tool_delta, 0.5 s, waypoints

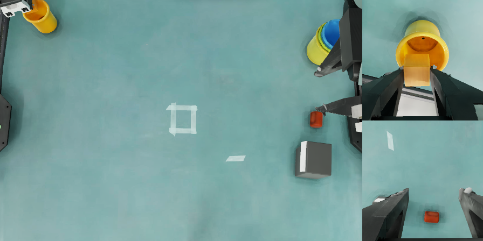R 222 434 142, -40 92 2, 5 0 100, 48. L -327 571 388, 0 100 0, 32 0 -95, 24. Camera 668, 1 98 21, 100 -1 0

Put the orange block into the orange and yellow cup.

R500500500 L502504521500500501476
